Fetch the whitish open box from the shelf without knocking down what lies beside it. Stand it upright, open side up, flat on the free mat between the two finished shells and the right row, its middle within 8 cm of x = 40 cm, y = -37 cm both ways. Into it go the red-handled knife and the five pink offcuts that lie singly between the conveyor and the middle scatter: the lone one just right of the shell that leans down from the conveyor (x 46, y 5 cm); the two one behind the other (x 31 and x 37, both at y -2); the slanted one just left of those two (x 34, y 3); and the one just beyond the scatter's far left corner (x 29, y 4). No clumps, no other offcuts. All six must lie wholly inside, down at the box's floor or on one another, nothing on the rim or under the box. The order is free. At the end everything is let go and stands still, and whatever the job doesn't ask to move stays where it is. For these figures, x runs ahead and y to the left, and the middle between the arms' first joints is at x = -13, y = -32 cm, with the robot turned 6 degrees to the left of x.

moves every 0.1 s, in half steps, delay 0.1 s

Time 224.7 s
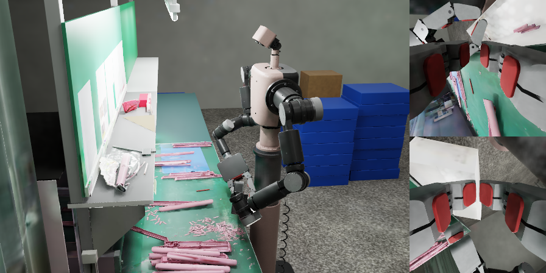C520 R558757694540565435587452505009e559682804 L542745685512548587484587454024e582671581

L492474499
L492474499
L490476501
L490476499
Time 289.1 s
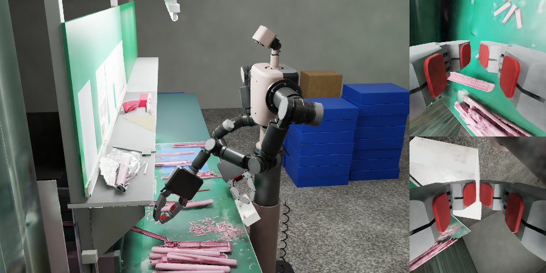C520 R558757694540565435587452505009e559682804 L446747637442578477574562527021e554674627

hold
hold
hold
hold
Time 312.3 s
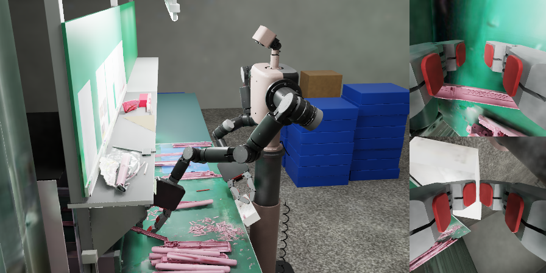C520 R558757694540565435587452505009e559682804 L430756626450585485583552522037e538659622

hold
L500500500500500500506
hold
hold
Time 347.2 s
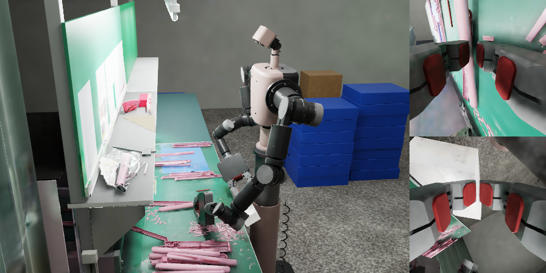C520 R558757694540565435587452505009e559682804 L490756680479548585502587451022e559668591

L529502507
L516500504
L518500504500502500500
L524502504500504500500
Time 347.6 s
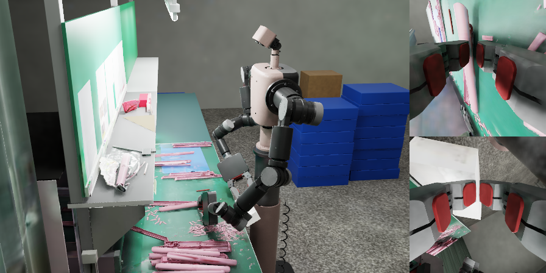C520 R558757694540565435587452505009e559682804 L495756681480548585501587451022e562669589

L528500505500504498500
L518500504
L518502504500504500500
L524500504500506500500
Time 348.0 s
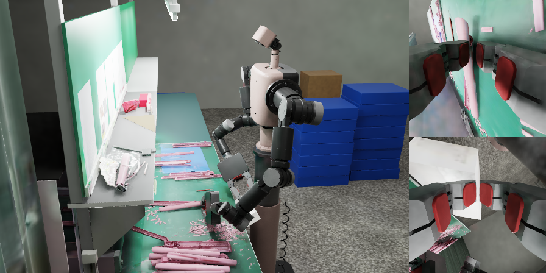C520 R558757694540565435587452505009e559682804 L499756682483548586500587451022e564669587

L528502505
L518502504500502500500
L518500504500504500500
L524500502500506500500
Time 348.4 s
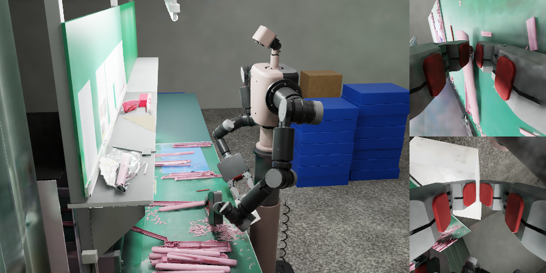C520 R558757694540565435587452505009e559682804 L503757683485548586499587451022e566670586

L528502503500508500500
L518502502
L518500502500504500500
L526500504500506500500
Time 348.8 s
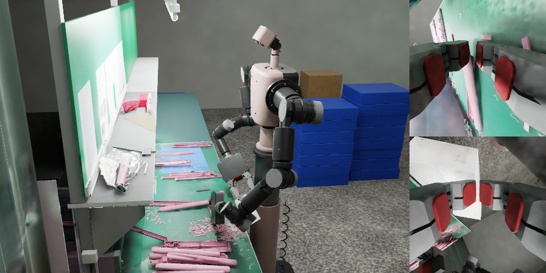C520 R558757694540565435587452505009e559682804 L508757683489548587496587451022e566669586

L526502503500508500500
L518502502
L518500502500504500500
L526500503500506498500
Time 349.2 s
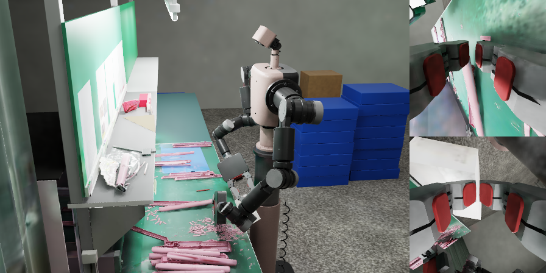C520 R558757694540565435587452505009e559682804 L513757684493548587494587451022e567669585

L528500503500508498500
L518500502
L518502500500504500500
L526502501500506500500
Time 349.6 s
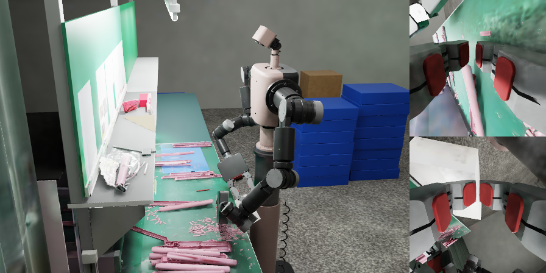C520 R558757694540565435587452505009e559682804 L517757684497548588492587452022e567669585

L528500501500506500500
L518500500
L518500500500504500500
L526500501500508500500
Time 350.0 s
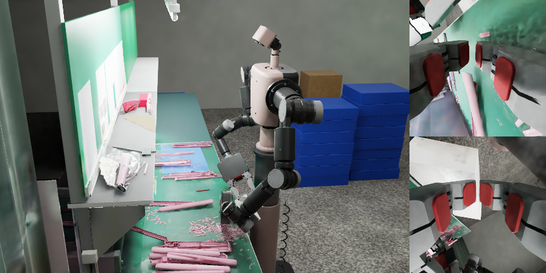C520 R558757694540565435587452505009e559682804 L522757684500548588490587452022e568669584

L528502499500508500500
L516502498
L516500500498502500500
L526500501498504500500
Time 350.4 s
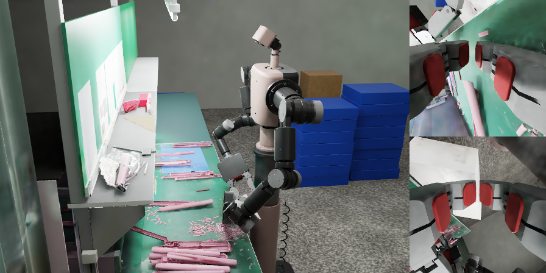C520 R558757694540565435587452505009e559682804 L527757684504548588488587453022e568669583

L530500497500506500500
L516500498
L518502498500504500500
L526500499
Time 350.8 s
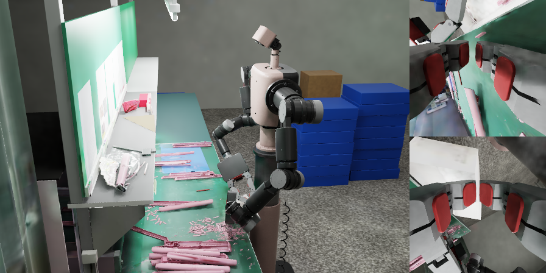C520 R558757694540565435587452505009e559682804 L531757684506548587487587453023e570668582

L528500499500504498500
L518500498
L516502498500504500500
L524502496
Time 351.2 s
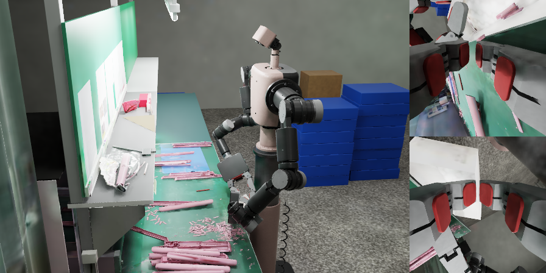C520 R558757694540565435587452505009e559682804 L536757684509548587486587453023e571668581

L526500497500504500500
L518502498
L512500497
L518500498500502500500
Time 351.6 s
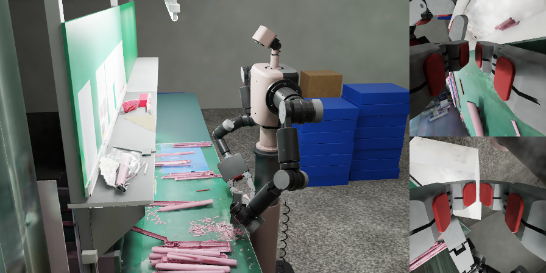C520 R558757694540565435587452505009e559682804 L540757683511548587484587454022e573668580

L510488499
L500476500
L498474500
L498474498
